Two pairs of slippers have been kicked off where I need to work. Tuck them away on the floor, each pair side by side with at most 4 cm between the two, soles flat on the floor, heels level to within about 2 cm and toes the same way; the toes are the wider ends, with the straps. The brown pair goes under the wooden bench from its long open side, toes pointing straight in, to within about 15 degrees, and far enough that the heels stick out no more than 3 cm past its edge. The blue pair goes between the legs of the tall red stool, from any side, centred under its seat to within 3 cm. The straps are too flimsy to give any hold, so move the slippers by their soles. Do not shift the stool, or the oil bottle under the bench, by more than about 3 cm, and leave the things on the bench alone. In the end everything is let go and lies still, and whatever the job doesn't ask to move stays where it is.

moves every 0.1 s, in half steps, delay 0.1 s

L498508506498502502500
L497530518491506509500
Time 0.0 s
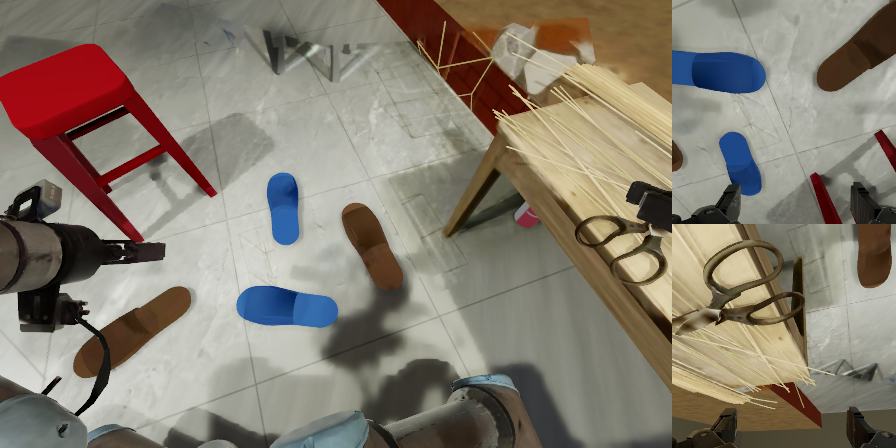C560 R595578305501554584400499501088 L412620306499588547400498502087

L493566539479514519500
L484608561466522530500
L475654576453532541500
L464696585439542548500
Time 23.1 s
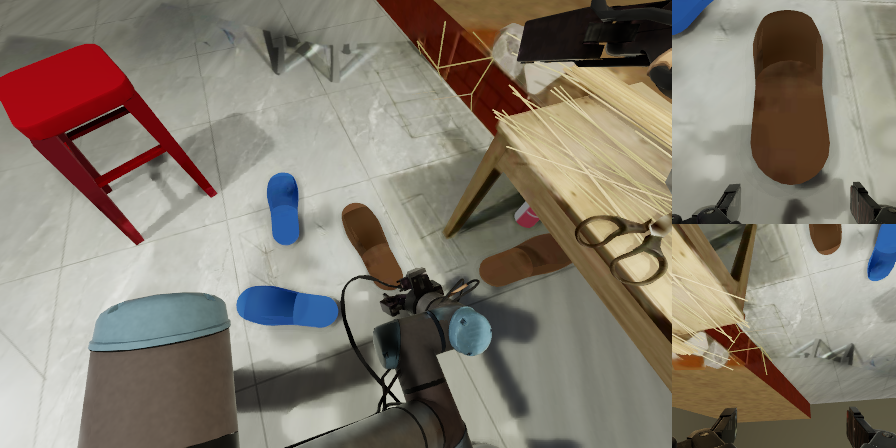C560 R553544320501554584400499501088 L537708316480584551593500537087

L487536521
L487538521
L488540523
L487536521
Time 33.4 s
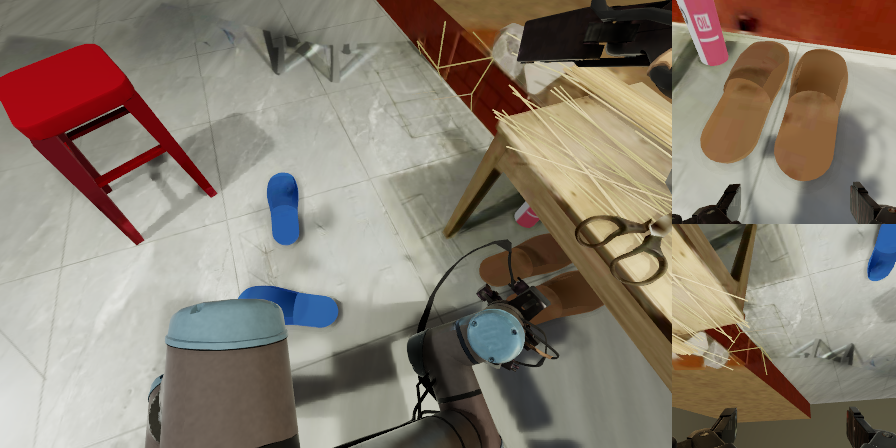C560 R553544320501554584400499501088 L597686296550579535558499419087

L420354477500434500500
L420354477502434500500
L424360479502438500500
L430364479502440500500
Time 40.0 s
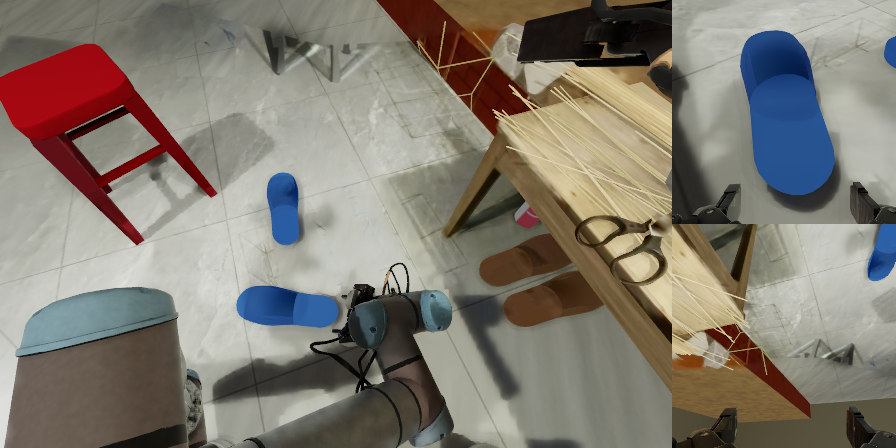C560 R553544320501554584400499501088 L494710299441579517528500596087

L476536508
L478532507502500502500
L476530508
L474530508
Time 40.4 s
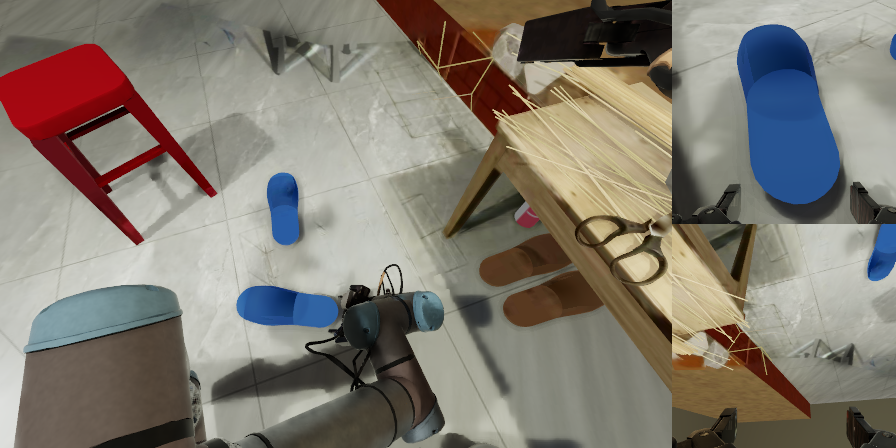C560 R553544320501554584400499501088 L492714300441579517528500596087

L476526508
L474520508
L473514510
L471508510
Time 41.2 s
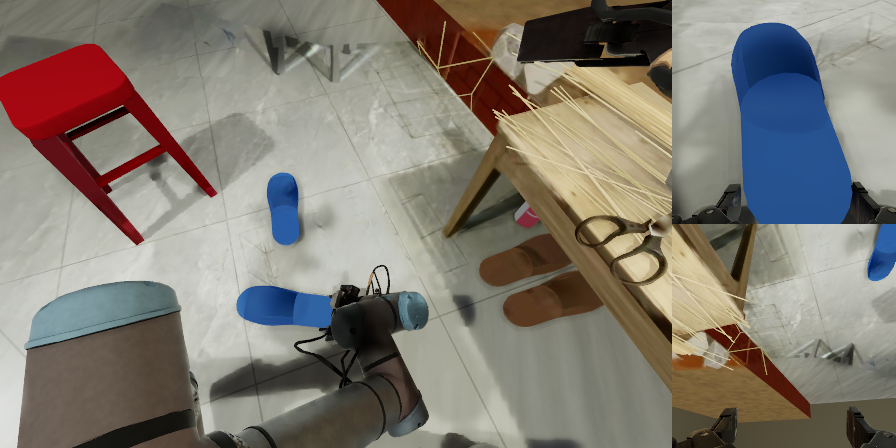C560 R553544320501554584400499501088 L485718302440578517528500596082

L496498502
L496498500500500500480
L498498500500500500479
L500486500500500500479
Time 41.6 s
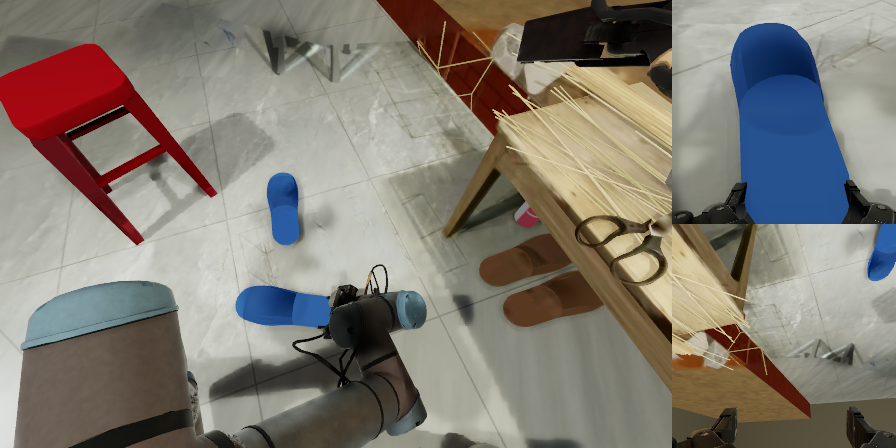C560 R553544320501554584400499501088 L485717302440578517528500596078

L500474500
L485456513500500502490
L472440524502500504490
L456434535
L445434544502500506490
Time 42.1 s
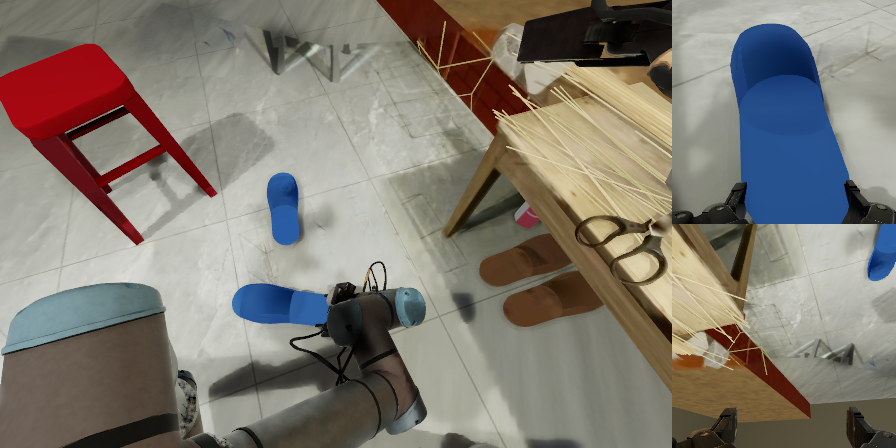C560 R553544320501554584400499501088 L482713304439577517528501596078

L447442542
L450452537
L464464529
L473474522
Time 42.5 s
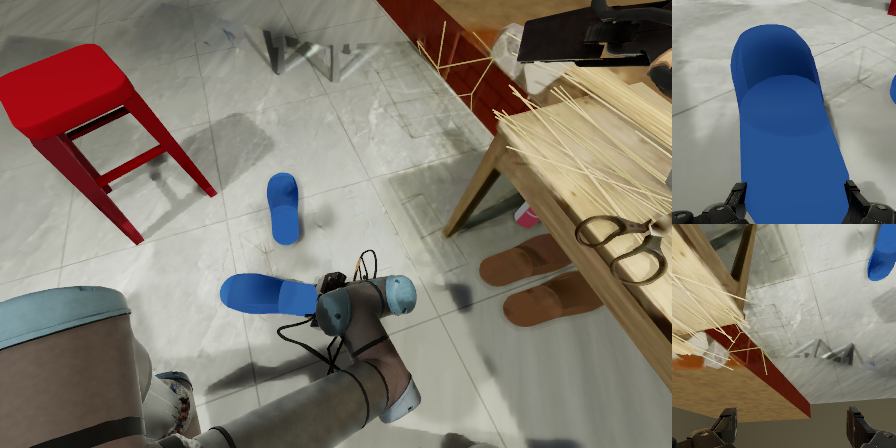C560 R553544320501554584400499501088 L476706308437576517528501596078

L485482515
L493488509
L498492506
L500494504
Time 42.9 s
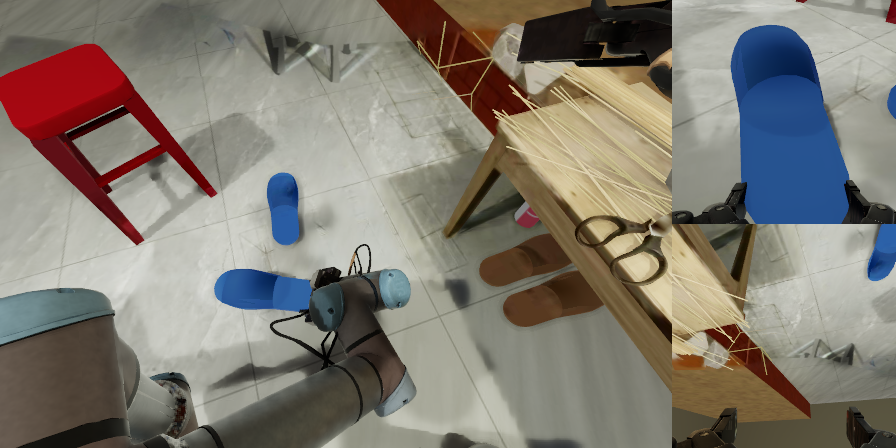C560 R553544320501554584400499501088 L474705310437576517528501596078

L502496502
L502496502
L502496502
L502496502
L502496502
L502498502
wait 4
L500500504
L493502513500502498490
L484506529498506496490
L469508546496510494490
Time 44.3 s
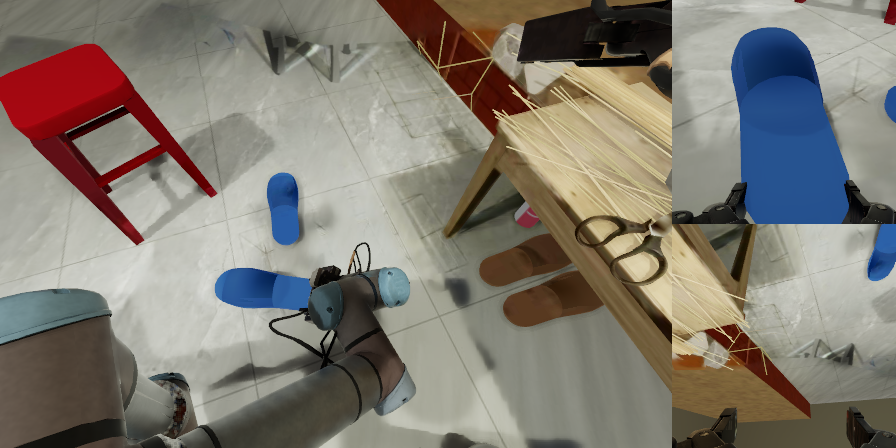C560 R553544320501554584400499501088 L473704312438577518529500596078

L452512565493514490490
L438512582493518488490
L419510598493520488490
L401506611495524488490
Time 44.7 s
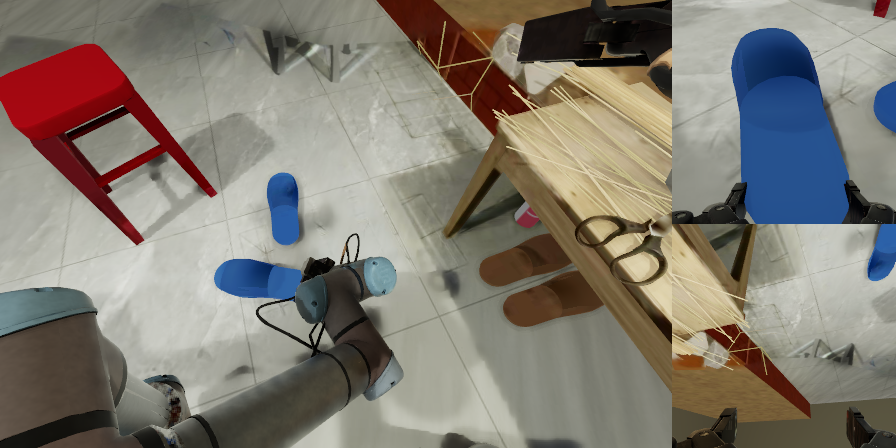C560 R553544320501554584400499501088 L467705321443580520535501594078

L382502618497526490490
L364494622499528492490
L348488619502528494490
L331480614504528498490
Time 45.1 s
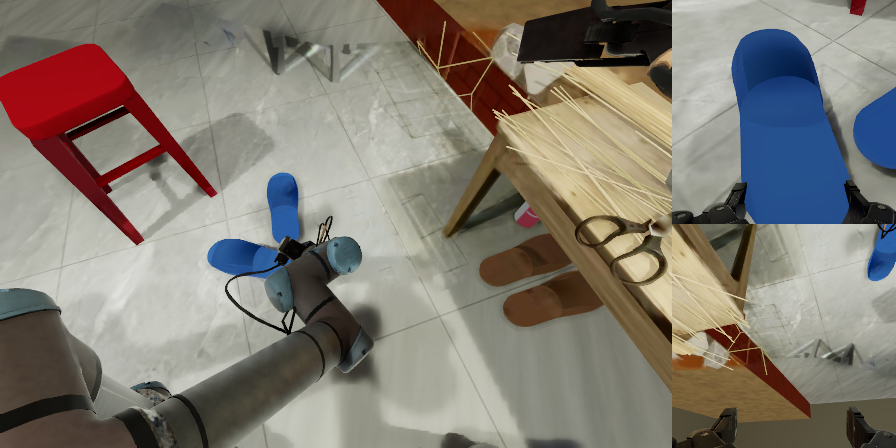C560 R553544320501554584400499501088 L454705334449582525544501590078

L321472605506528502490
L312466593508526505490
L307460577509524509490
L310456563509522513490
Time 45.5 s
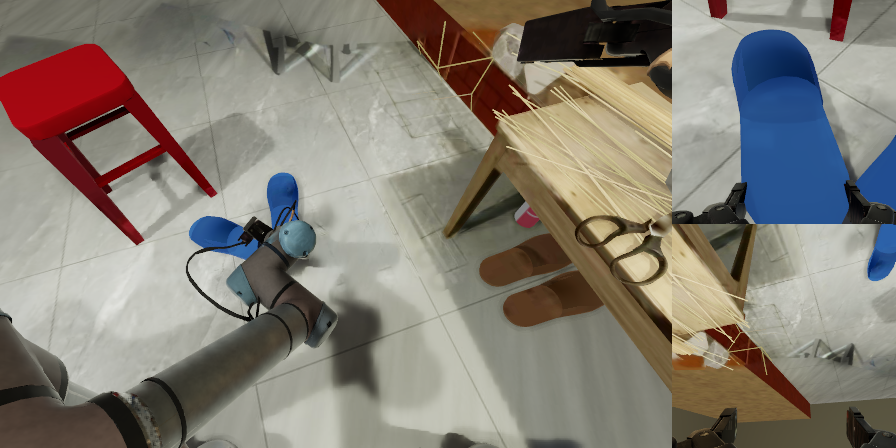C560 R553544320501554584400499501088 L433702347452581533554498584078

L317456547509518515490
L332458534507516518490
L351462522507512516490
L379468512505510514490
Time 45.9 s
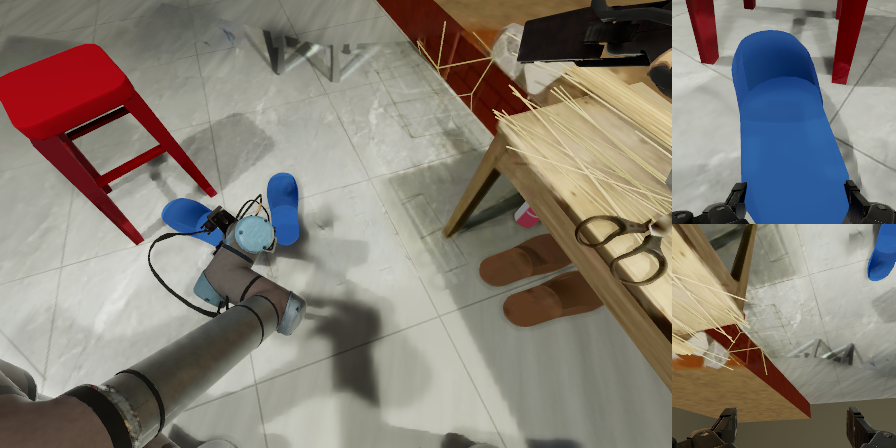C560 R553544320501554584400499501088 L411697353450577539561499579078

L410476506505506510490
L442484502503504508490
L466492498
L482496499
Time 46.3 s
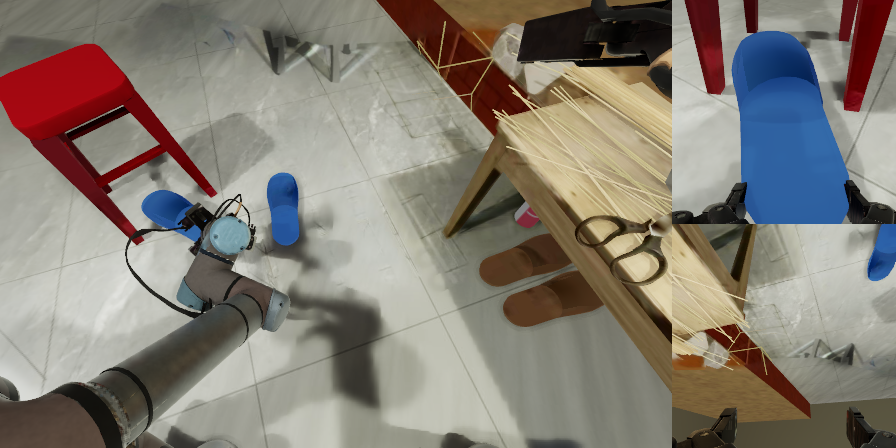C560 R553544320501554584400499501088 L401694354448574542563500578078

L492500499
L496500498
hold
hold
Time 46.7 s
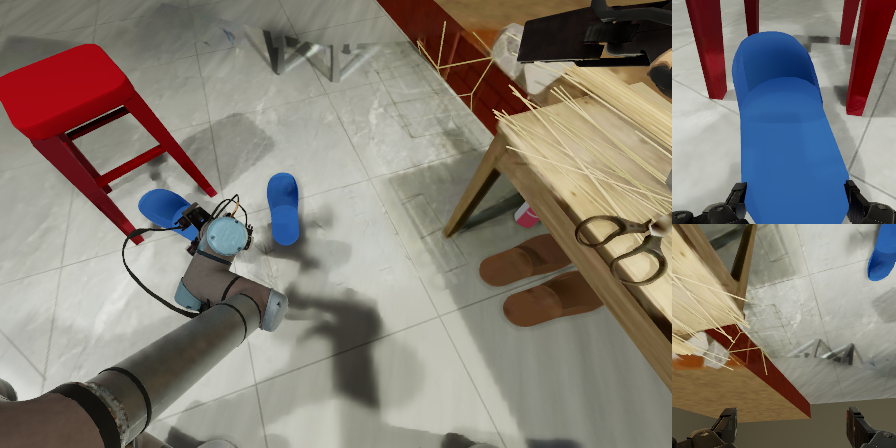C560 R553544320501554584400499501088 L400693354447574542563501578078

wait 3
L496504504498502498490
L489510521498504496490
L477520546496510494490
L461532575495516492490
L441544600495524492490
L418552620498530494490
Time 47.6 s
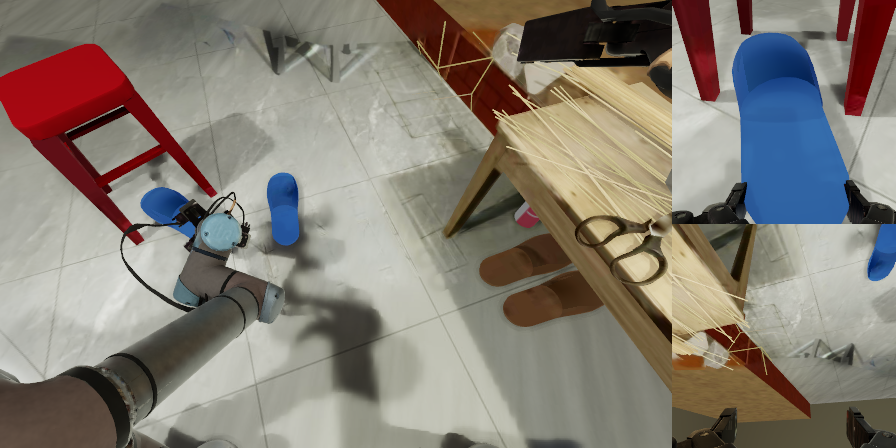C560 R553544320501554584400499501088 L397696360451576543566500575078

L397556631500536496490
L379558635504538500490
L368556627508540503490
L367552611511538507490
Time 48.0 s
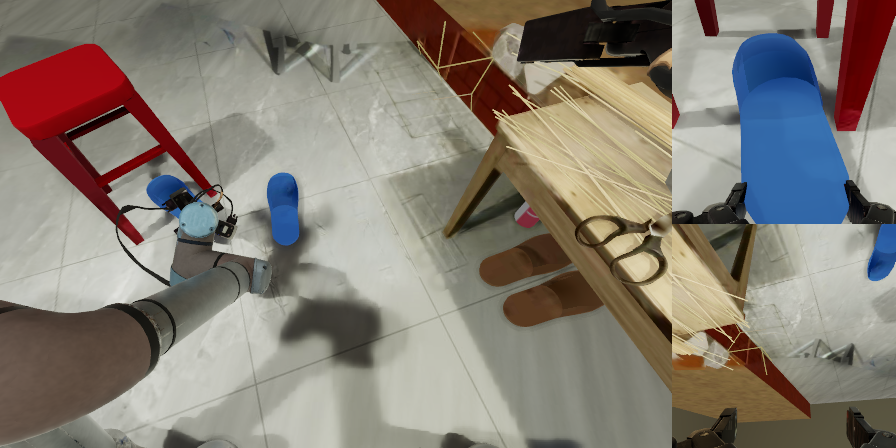C560 R553544320501554584400499501088 L384703375459576550577499564078

L380544590511532509490
L406534567509524509490
L437522542507516508490
L464514525504510504490
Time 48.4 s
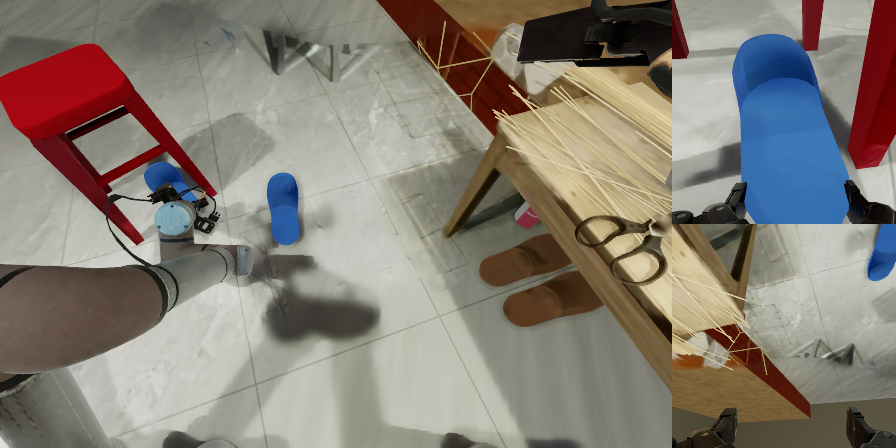C560 R553544320501554584400499501088 L371708386463573558584500554078

L481508513502506502490
L490504507
L496502504
L498502504
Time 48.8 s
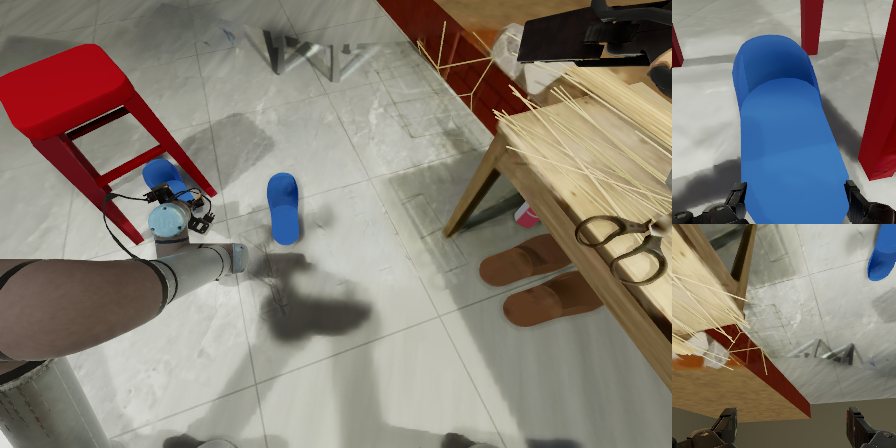C560 R553544320501554584400499501088 L368708387464572559585500552078

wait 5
L501508510
L497514520
L496518528
L496516526
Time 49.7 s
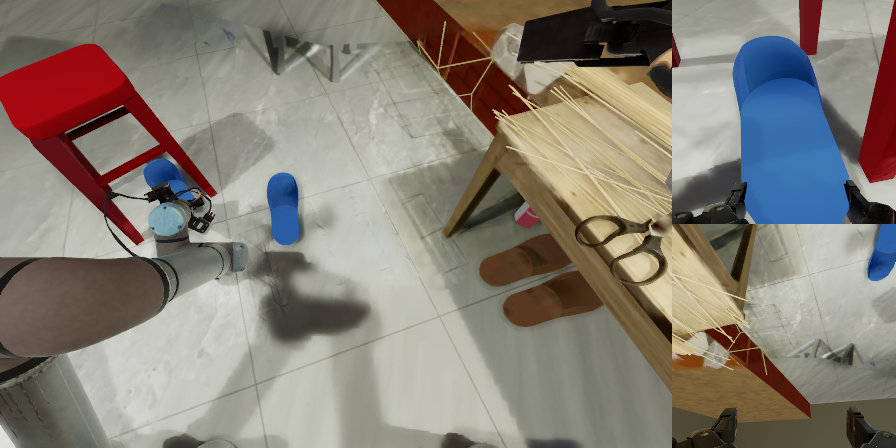C560 R553544320501554584400499501088 L368709389464572559586500552078

L496520528
L494522530
L494524534
L496520528
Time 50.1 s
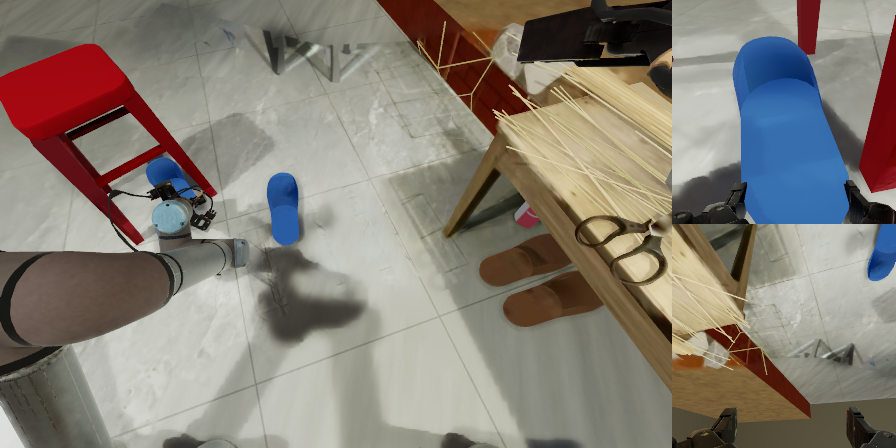C560 R553544320501554584400499501088 L367712392464572560586500552078

L494522528
L494522530
L494520526
L492520525
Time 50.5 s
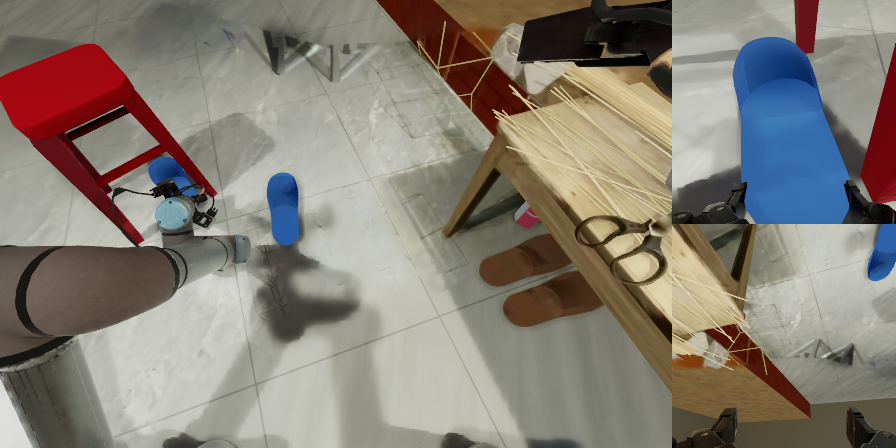C560 R553544320501554584400499501088 L367714396464572560586500552078

L489520521
L491516515
L493512509
L496508504500498500514
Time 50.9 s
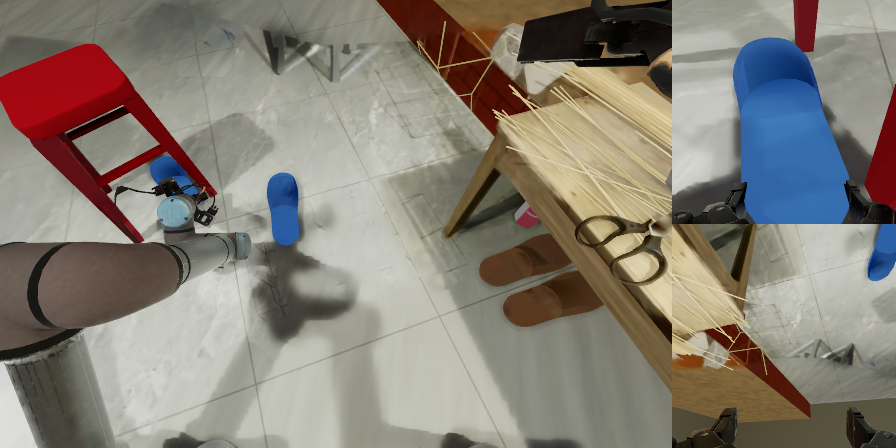C560 R553544320501554584400499501088 L366717399464572559586500552078

L498504502500498500509
L500502500500498500509
L500500498500498500509
L513478479500500500508
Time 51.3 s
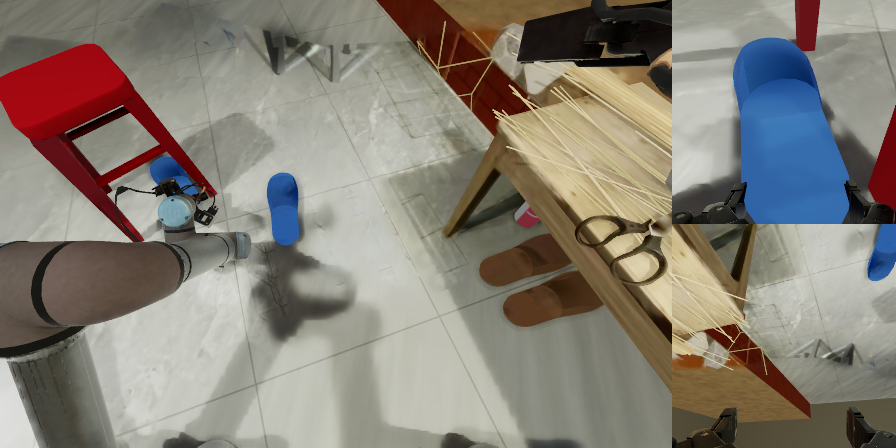C560 R553544320501554584400499501088 L365717399464572559585500552087

L525458460
L536436443
L545418431
L547406427
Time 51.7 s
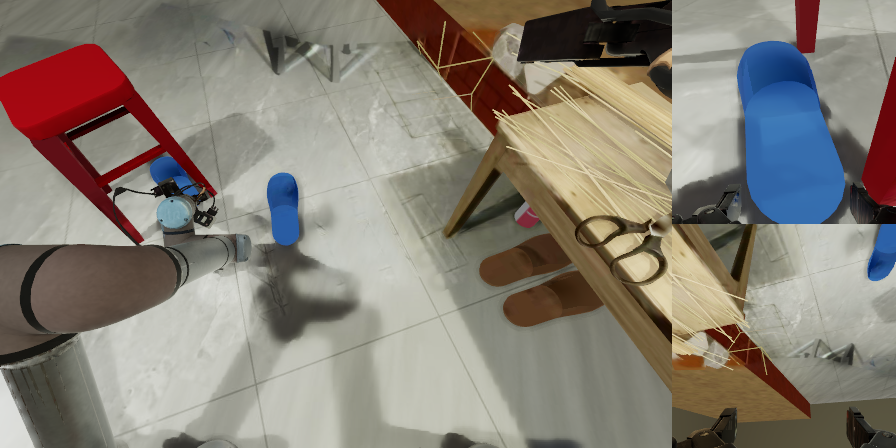C560 R553544320501554584400499501088 L368712394464572559585500552087

L549398424
L543404433
L538414441
L529434454
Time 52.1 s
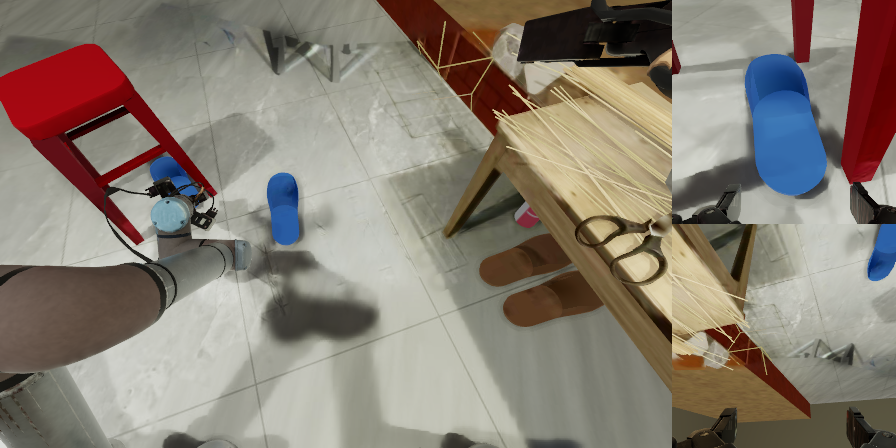C560 R553544320501554584400499501088 L373701386464572559585500552087

L522450466
L512468477
L509480485
L505488492
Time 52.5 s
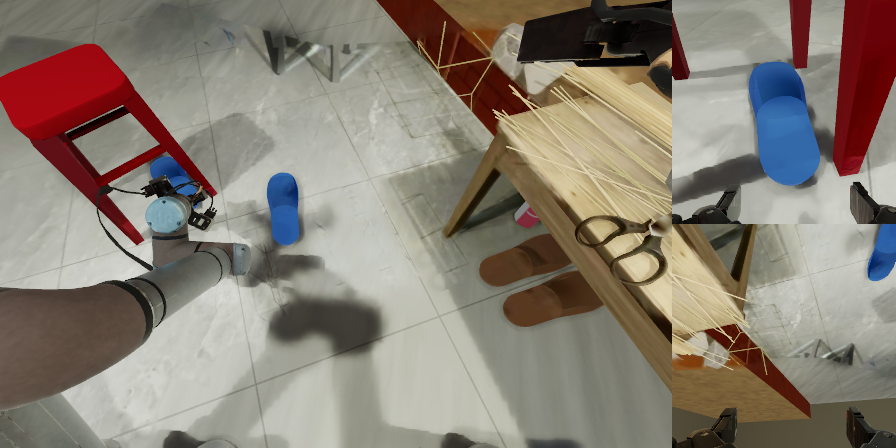C560 R553544320501554584400499501088 L375695382464572559585500552087

L504494496
L504496496
L502498498
L502498498
L502498498
L524500496500502498500
L584510492498506496500
L669522480494512494500
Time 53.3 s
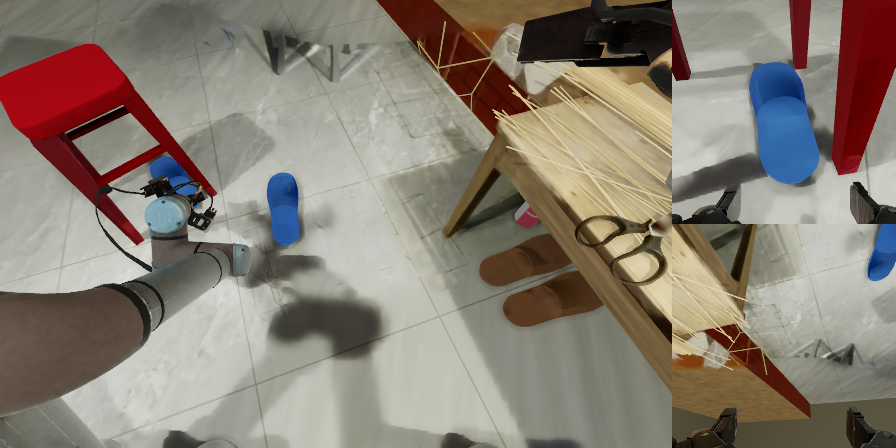C560 R553544320501554584400499501088 L377695382464572559585499552087

L758536460491518493500
L726532460492516495500
L770538435490520495500
L701528444492516497500
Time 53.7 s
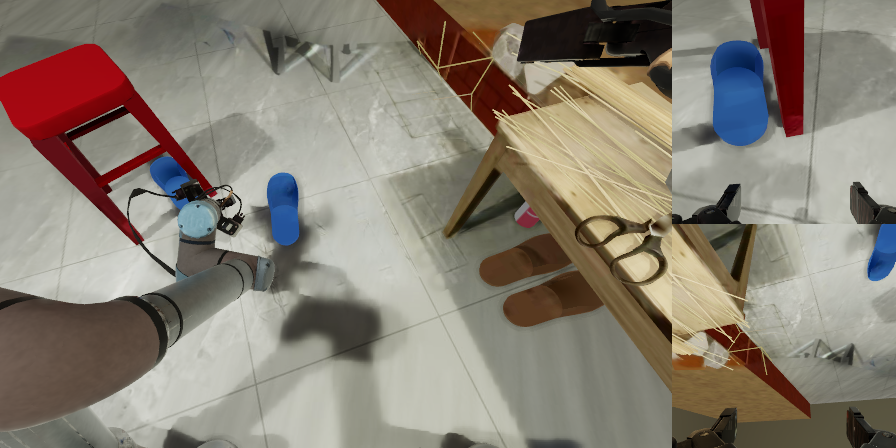C560 R553544320501554584400499501088 L404699378470575559589499546087

L739534415492520497500
L757538388492522499500
L708530404494518498500
L709530387494520500500
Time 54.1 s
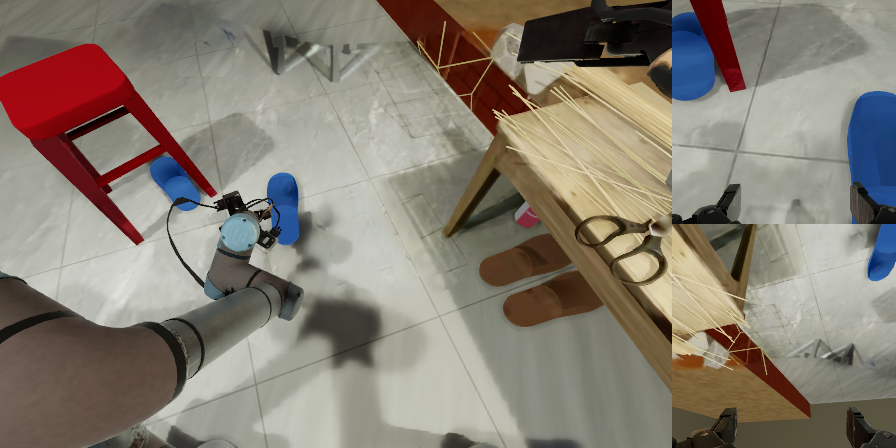C560 R553544320501554584400499501088 L433703368476578559592499539087

L683526389494518500500
L650522403496516500500
L603516429498512500500
L563508454498508500500
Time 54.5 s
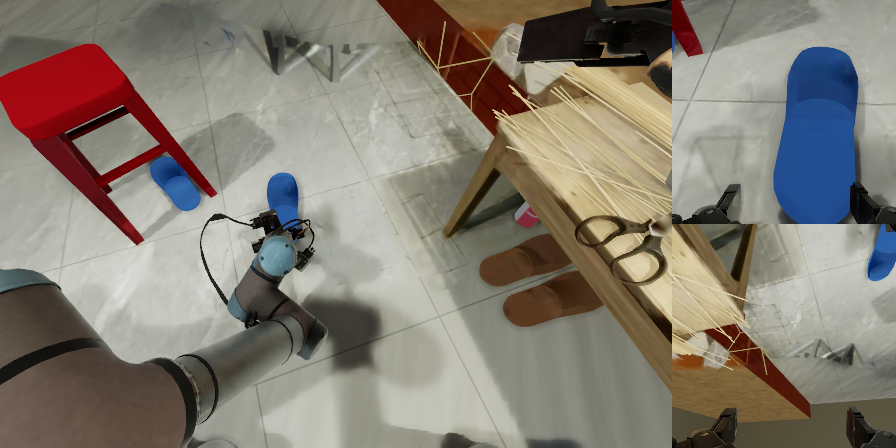C560 R553544320501554584400499501088 L454706356480579558595500532087

L532504474
L515502487
L508500493
L504500496
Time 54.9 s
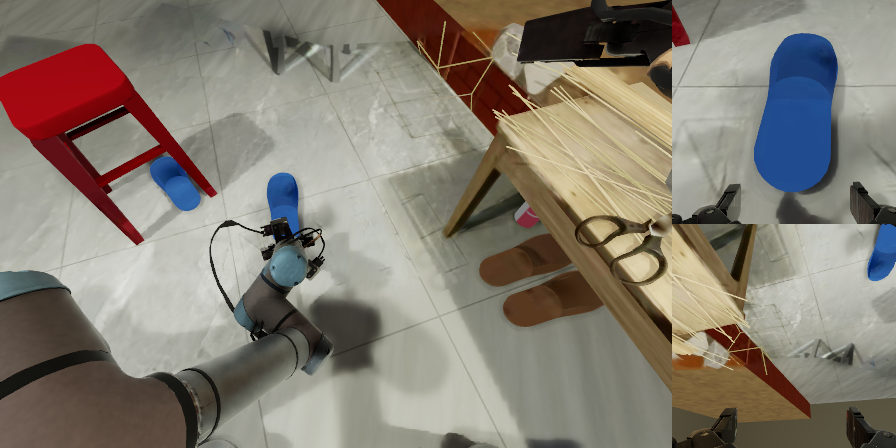C560 R553544320501554584400499501088 L458707353481579558595500531087

hold
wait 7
L497510508
L495520514
L491530521
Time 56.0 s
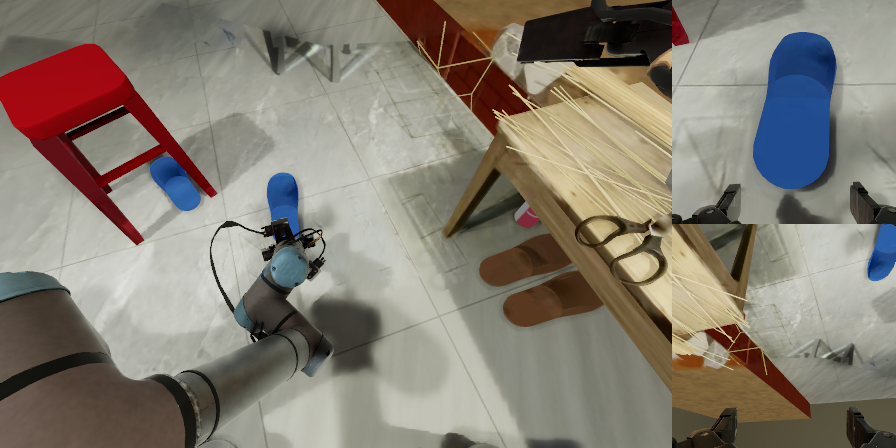C560 R553544320501554584400499501088 L458707353481579558595500530087

L491528521
L492532523
L492534523
L492536525
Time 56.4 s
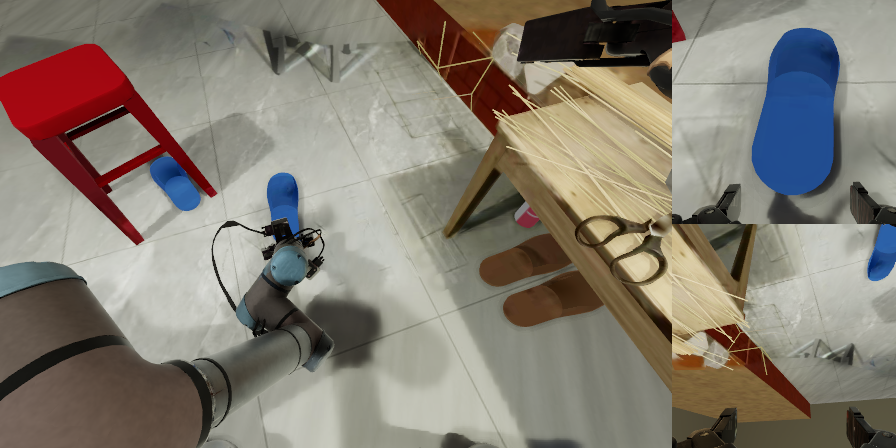C560 R553544320501554584400499501088 L457711356481579558595500530087

L491532521
L492532525
L490532527
L492526525
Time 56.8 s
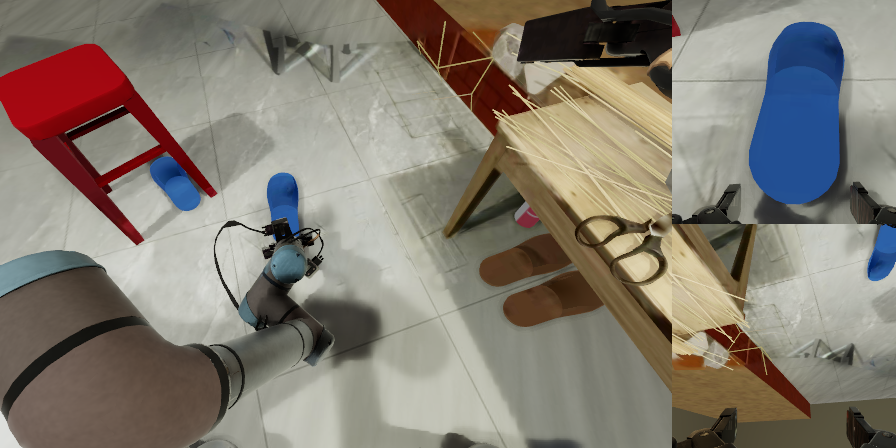C560 R553544320501554584400499501088 L456715358481579558595500530087

L492520527
L490514529
L490510531
L490506533
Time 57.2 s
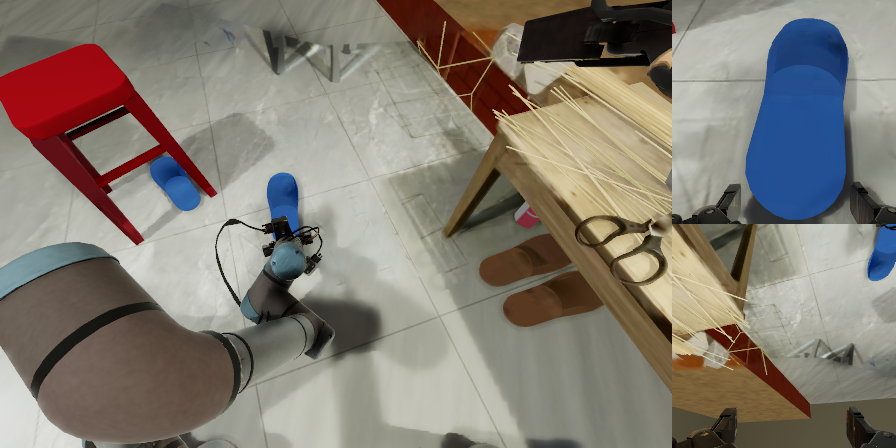C560 R553544320501554584400499501088 L455717361481579558595500530087

L492504527500498500471
L493502519500498500471
L497502510500498500471
L496502506
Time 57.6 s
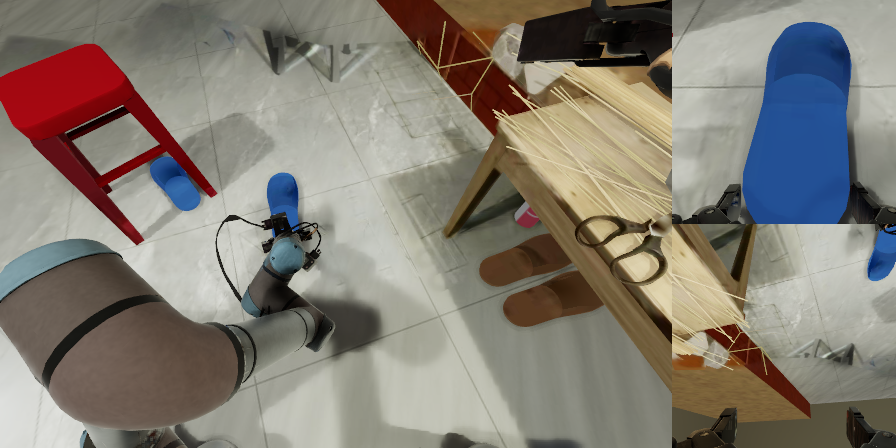C560 R553544320501554584400499501088 L454717364481579559595500531077

L498502504500500500480
L498502502500500500480
L498490502500500500480
L498480502
L483460487502488502490
L468442474504478502490
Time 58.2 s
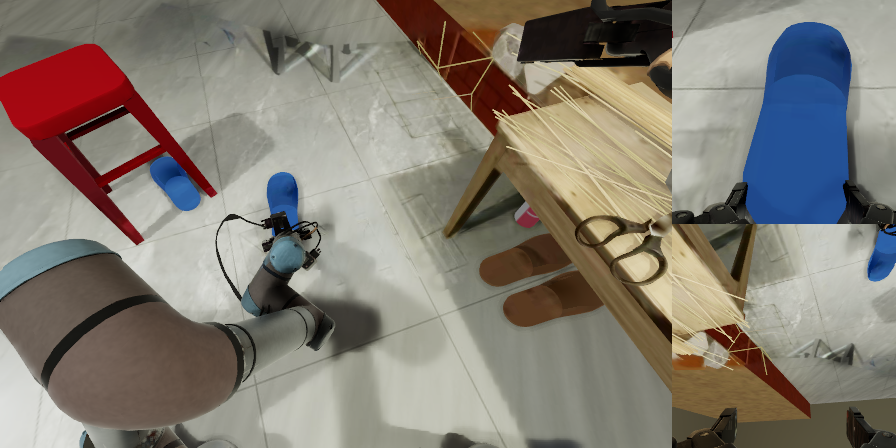C560 R553544320501554584400499501088 L454716364481579558595500531077

L449432457506464502490
L436428442504454502490
L427428433504446502490
L421428427504442502490
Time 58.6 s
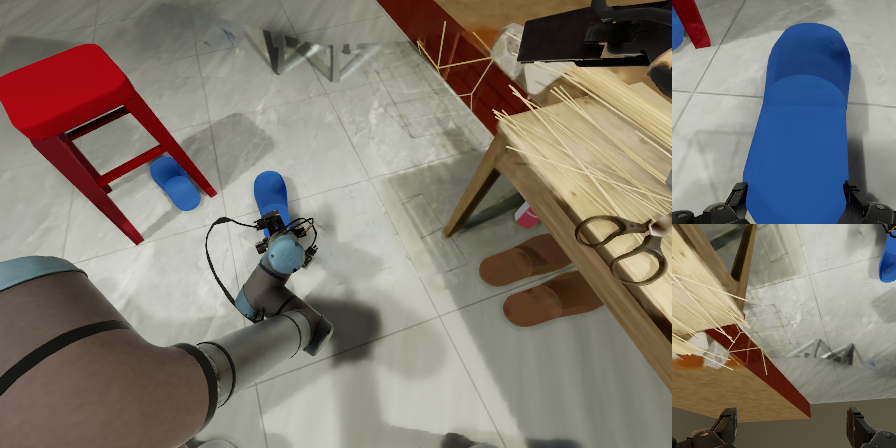C560 R553544320501554584400499501088 L446707358469578555588500548077

L419428423502440502490
L417428424502440502490
L416426422502440502490
L416426422502440502490
